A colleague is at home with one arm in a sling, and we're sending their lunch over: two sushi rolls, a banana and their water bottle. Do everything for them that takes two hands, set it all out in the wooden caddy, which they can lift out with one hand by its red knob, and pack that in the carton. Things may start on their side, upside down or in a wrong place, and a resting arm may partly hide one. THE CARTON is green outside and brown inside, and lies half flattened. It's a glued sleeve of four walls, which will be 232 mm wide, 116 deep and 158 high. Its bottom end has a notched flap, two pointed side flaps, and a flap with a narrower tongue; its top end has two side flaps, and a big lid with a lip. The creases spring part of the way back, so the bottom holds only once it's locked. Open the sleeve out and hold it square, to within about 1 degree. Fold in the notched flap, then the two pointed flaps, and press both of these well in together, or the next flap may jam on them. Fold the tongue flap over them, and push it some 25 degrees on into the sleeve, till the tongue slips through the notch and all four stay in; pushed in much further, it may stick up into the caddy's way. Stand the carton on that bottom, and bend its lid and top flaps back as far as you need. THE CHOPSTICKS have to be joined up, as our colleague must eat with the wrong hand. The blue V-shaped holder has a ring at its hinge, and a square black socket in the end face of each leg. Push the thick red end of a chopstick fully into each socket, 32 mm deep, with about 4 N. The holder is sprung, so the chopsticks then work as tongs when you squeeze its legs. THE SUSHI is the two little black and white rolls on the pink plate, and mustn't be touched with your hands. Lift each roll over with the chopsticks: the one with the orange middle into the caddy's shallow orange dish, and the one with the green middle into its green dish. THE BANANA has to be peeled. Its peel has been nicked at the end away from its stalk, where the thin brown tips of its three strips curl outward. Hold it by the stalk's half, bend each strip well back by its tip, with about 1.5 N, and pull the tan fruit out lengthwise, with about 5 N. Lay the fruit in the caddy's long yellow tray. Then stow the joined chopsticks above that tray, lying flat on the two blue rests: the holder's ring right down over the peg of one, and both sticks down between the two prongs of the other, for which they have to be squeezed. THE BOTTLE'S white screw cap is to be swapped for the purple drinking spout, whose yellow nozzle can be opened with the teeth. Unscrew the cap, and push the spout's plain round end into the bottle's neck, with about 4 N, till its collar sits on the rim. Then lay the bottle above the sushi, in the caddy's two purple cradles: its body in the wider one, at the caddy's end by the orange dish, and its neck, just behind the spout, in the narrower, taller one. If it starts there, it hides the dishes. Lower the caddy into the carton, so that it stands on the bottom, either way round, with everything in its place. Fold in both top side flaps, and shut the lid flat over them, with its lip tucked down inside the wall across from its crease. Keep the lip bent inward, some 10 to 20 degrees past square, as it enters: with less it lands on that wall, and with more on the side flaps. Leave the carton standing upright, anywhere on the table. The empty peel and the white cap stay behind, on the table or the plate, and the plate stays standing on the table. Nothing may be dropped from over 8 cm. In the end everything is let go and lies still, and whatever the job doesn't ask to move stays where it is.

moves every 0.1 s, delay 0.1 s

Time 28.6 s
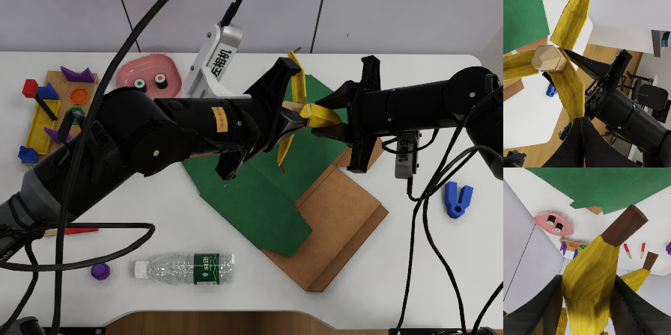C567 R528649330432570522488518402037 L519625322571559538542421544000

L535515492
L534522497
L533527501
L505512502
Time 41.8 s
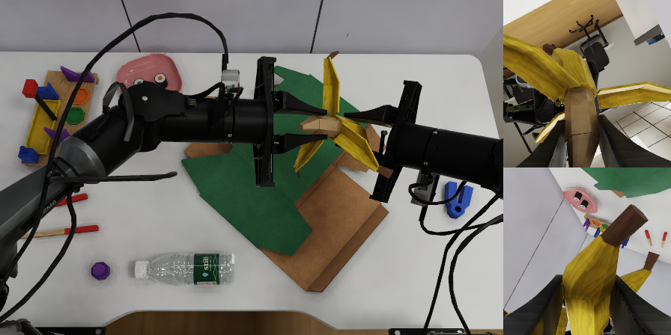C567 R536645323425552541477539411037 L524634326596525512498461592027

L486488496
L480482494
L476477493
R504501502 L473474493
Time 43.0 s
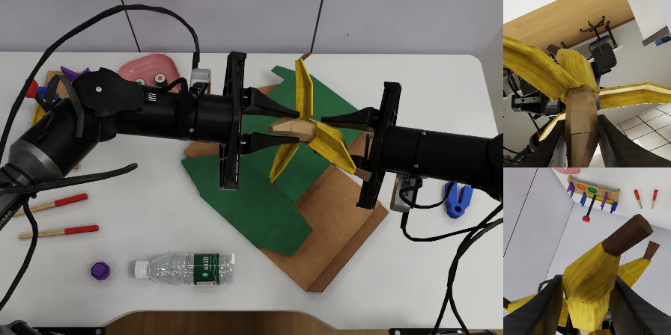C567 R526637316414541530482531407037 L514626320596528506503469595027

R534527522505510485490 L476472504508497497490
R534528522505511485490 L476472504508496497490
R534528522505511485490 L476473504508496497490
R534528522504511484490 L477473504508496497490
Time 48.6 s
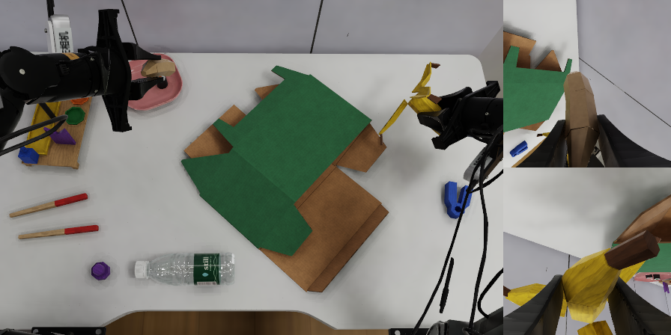C567 R582677351448573544431494428038 L462645356554563556494436577027

R534517517492511499490 L467517515505495513490
R539520520491513499490 L462519517506495515490
R530516514493510498490 L469516513505496512490
R530516513492510498490 L469515512505496512490
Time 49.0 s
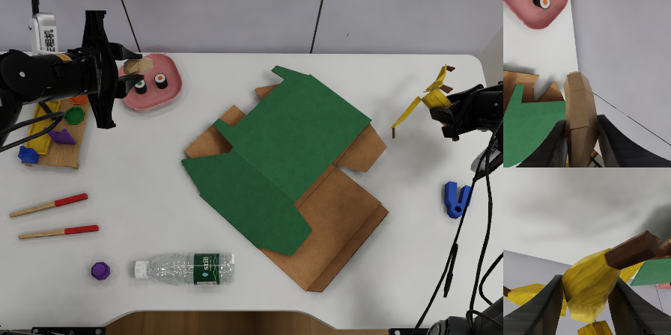C567 R591684358452577542423487437038 L452650361542566562500432573027

R533517516492511498490 L466515512505496513490
R539520519491513499490 L461516514505496516490
R530515512493510499490 L469513511504497512490
R523518508494508499490 L468513510505498513490
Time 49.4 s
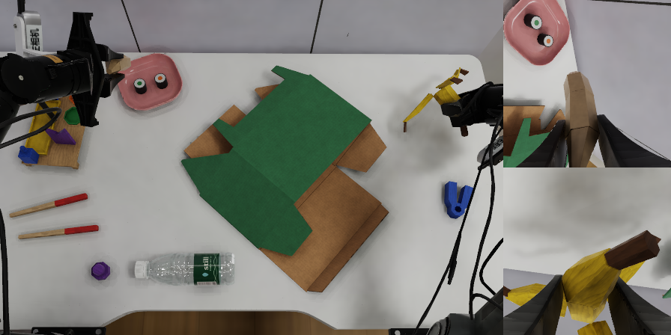C567 R600690363457581540417483447038 L443654364531569565507430571027

R519521507495507499490 L463514510506498516490
R517522507496506499490 L461514511506498517490
R514520505497505499490 L457514511506498518490
R512517503499504498490 L455513510506499519490
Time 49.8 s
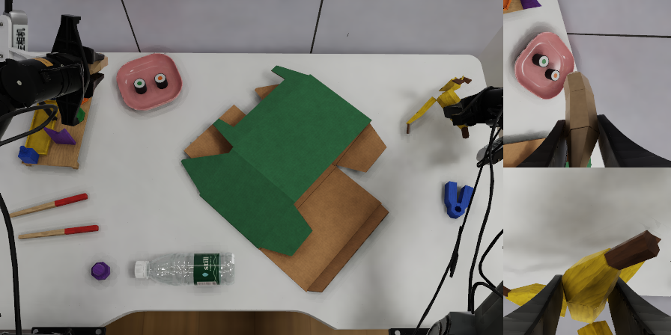C567 R603697365458583537415479451038 L432658367520570569516428568027

R510512503500503498490 L461511508505499518490
R509508503501502497490 L460511508505500519490
R508507502501502498490 L457511508506501521490
R509507501500502497490 L465508506505501517490
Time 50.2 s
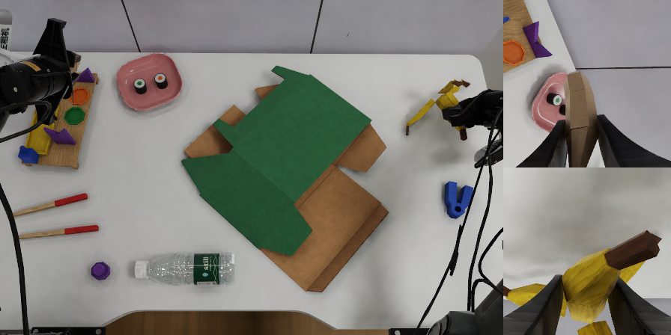C567 R603698365457582537415478452038 L420662370507569572529430565027

R509507501500502497522 L462508506505502519490
R509507501500502497522 L460508506505504521490
R509506501500502497518 L469506504504504517490
R508503500500502498500 L468506503504505518490
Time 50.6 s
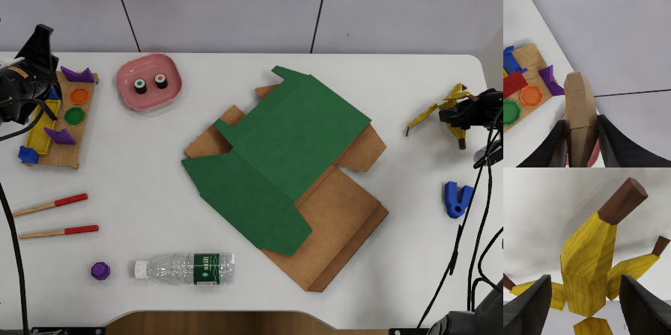C567 R603700366458583538415479452057 L411665371497567574542434562027

R507502500 L466507503504506520490
R507501500 L463508503504508524490
R506501500 L462509502504509525490
R506501500 L467508501504511525490
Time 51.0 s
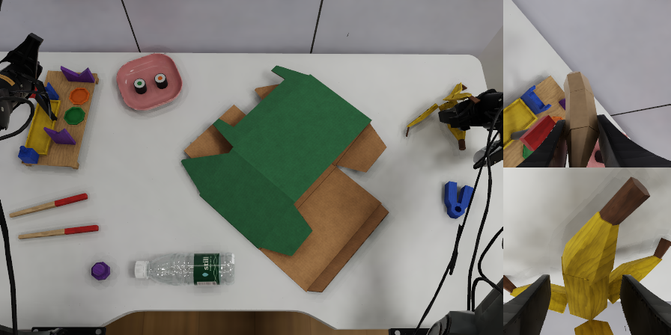C567 R604700366458583538415479452058 L400668372489564576558443557027

R506501500 L471508501503512524490
R506501500 L475509499502514523490
R506501500 L479510498502516522490
R506501500 L485512496502517520490
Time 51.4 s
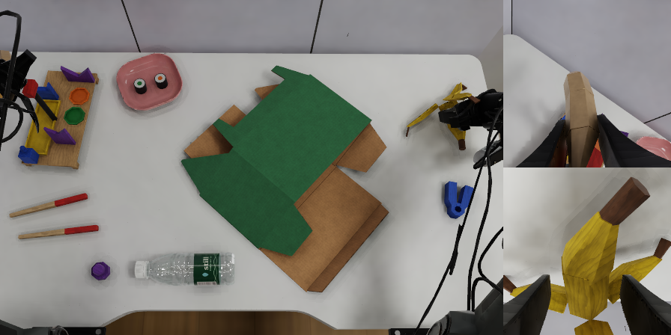C567 R604700366459583538415479452058 L391671372483559579578460548027

R506501500 L489514496501518519490
R505501500 L495515494501519517490
R503500500 L498516492501521517490
L503518489500523515490
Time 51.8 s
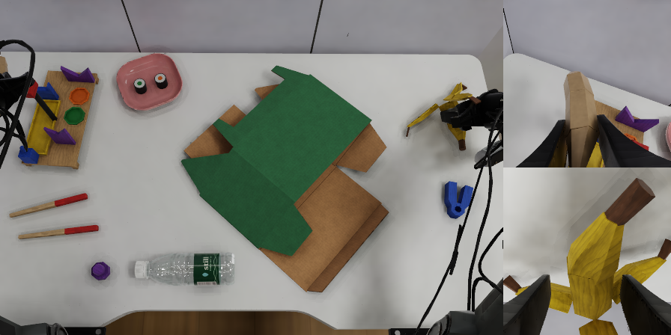C567 R605700366460583539414480453058 L387677370487556582593478529027

L507520487500523514490
L512520484500523511490
L515519484500522509490
L514515486500518506490
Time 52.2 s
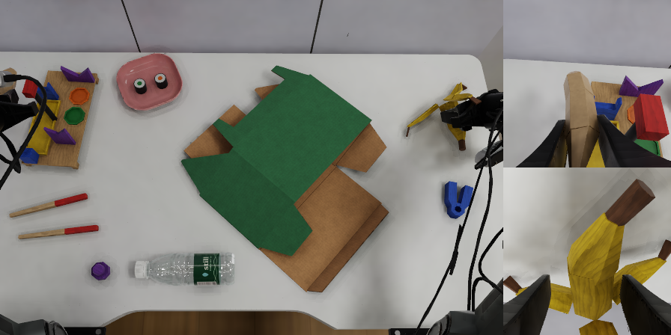C567 R605700366460583538414480453058 L388684365499556583600492506027

L514511487500515504490
L513508488500512502490
L512507489501510501490
L511507490501509501490
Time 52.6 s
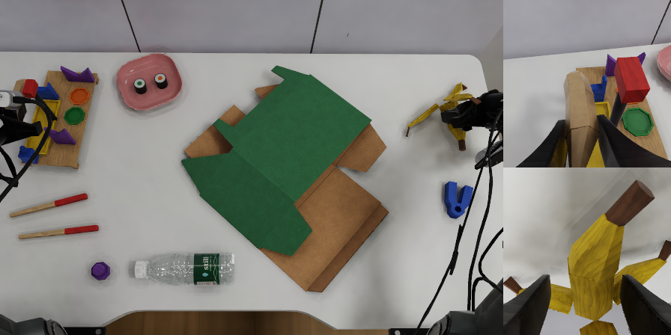C567 R605700366460583538414480453058 L391687362508557582600496493027

L511506491501508500490
L510506491500508500490
L510505491500507500490
L509505492500506500490
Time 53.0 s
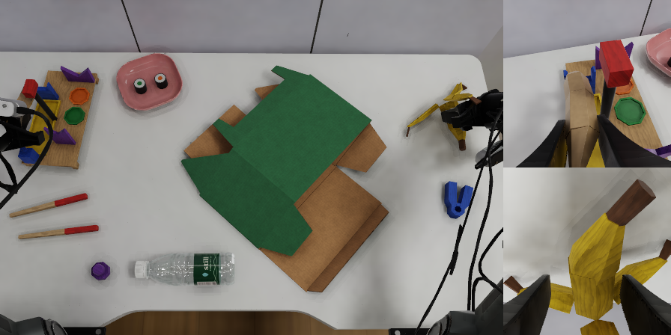C567 R605700366460583538414480453058 L393689360513557581599498486027

L508503494501504499490
L507502495501503499490
L506501496
L505500496
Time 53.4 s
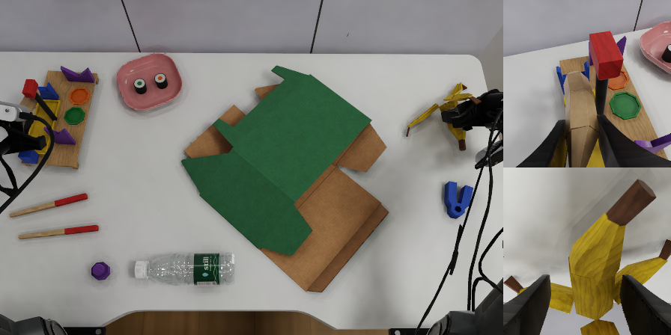C567 R605700366460583539414480453058 L394690359514558580599499483027

L505500496
L505500496
L505500496
L505500496
L505500497
L504500498
L502499499
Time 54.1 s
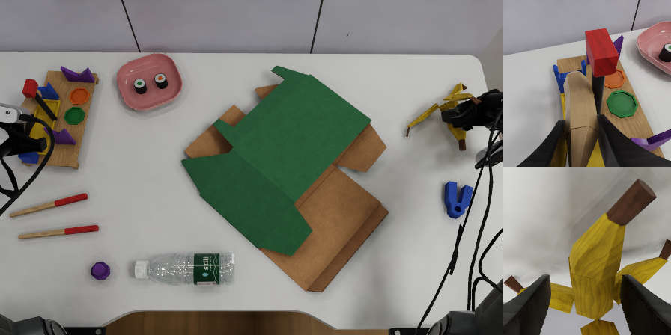C567 R605700366460583539414480453058 L395690358515557581599498483027

L502499499
L502499499
L502500499
L502499499
L502499499
L502500499
L502500499
L502499499
L502500499
L502500499
L502499499
L502500499
L502500499
L502500499
L502504502507501497490
L501509504514502495490
L501515505515501495490
L501516504513501496490
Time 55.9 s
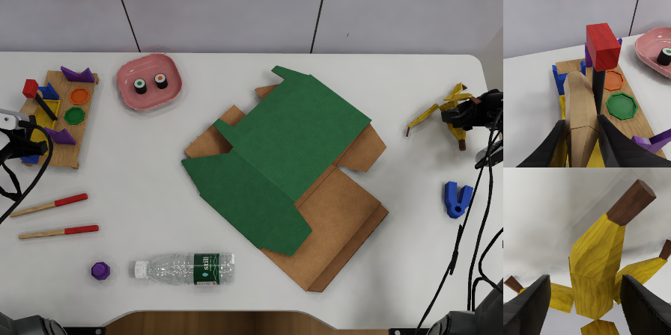C567 R605700366460583539414480453058 L394693358518550584598496481027

L500511503509500498490
L500509502505500499490
L500509501
L500509501
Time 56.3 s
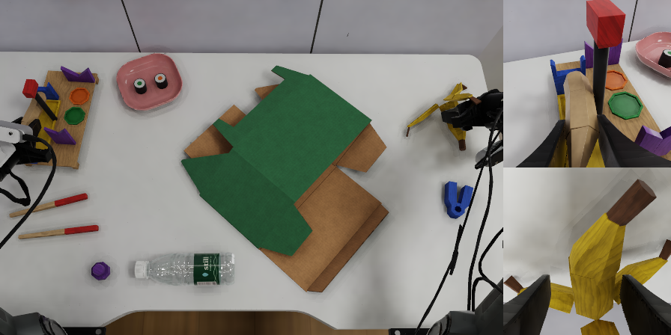C567 R605700366460583539414480453058 L394698359520542588598496480027

L500509501
L500506501
L500505501
L500509501
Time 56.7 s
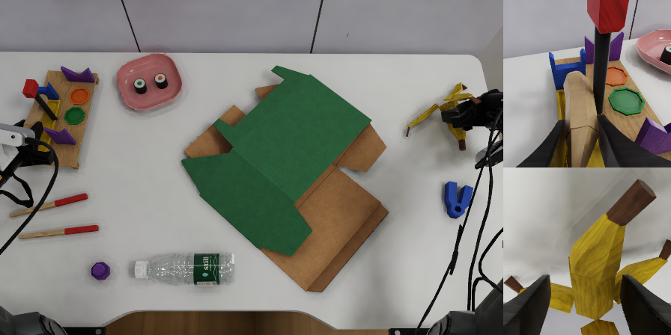C567 R605700366460583539414480453058 L394699359520541589598495480027

L500511500
L500511500
L500511499
L499511499497499500514
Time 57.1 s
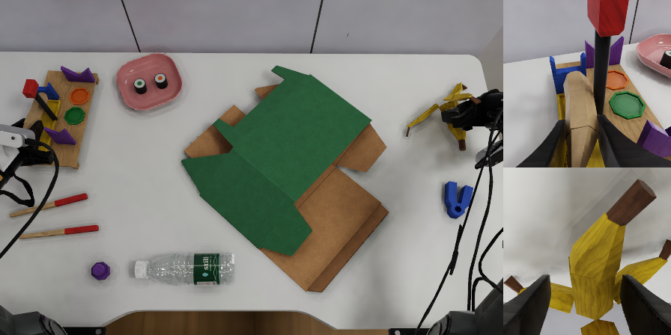C567 R605700366460583539414480453058 L395699360520538590598495480027

L500512499497499500510
L500512498496499500507
L500511498496500500500
L500511498496500500500
